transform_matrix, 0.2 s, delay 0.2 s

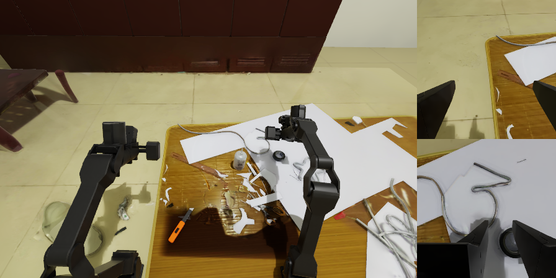R 550 -331 150, 59 4 -81, -3 -100 -7, 26. L 357 275 290, 79 -2 -61, -2 -100 -1, 85. Camera -93 16 817, 68 0 -73, 1 -100 1
right matrix: 0.807 -0.032 0.590 0.550 -0.069 -0.997 0.041 -0.331 0.587 -0.074 -0.806 0.150; gripper: 0.026
left matrix: 0.608 -0.025 0.793 0.357 -0.020 -1.000 -0.016 0.275 0.793 -0.006 -0.609 0.290; gripper: 0.085

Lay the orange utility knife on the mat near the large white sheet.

right matrix: 0.807 -0.032 0.590 0.544 -0.070 -0.997 0.041 -0.332 0.587 -0.074 -0.807 0.156
left matrix: 0.608 -0.025 0.793 0.357 -0.020 -1.000 -0.017 0.274 0.794 -0.006 -0.608 0.290
